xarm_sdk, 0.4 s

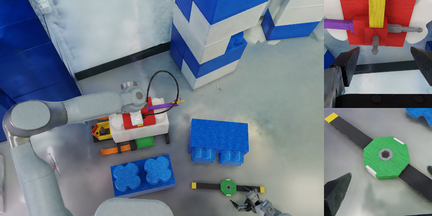R 249 -447 58, 51 50 -70, 70 -71 0, 100. L 563 80 381, 31 7 -95, -29 96 -3, 69. Camera 52 -42 1570, 40 0 -92, 4 -100 2
right.set_servo_cartesian([249.1, -446.7, 57.5, -179.7, -45.3, 44.3])
right.set_gripper_position(842)
left.set_servo_cartesian([563.3, 80.3, 381.0, -178.3, 18.7, -162.7])
left.set_gripper_position(578)

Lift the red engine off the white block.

right.set_servo_cartesian([249.2, -446.9, 57.6, -179.8, -45.3, 44.3])
right.set_gripper_position(850)
left.set_servo_cartesian([569.1, 71.0, 377.0, -179.9, 19.8, -165.7])
left.set_gripper_position(584)
